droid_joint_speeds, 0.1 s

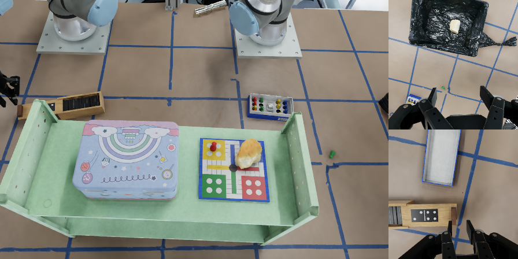R joints 57 -93 131 -129 -90 -46, 398 -470 89, 0 1 -100, 21 -98 0, 30. L joints -47 -106 -69 -95 89 -65, 535 690 355, 0 0 -100, 95 30 0, 81. Camera 889 38 807, -49 5 -87, 1 100 5

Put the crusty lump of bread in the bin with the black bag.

[0.00, 0.00, 0.00, 0.00, 0.00, 0.00, 0.66, -0.44, 0.11, -0.09, 0.00, 0.01, -0.68, 0.08]
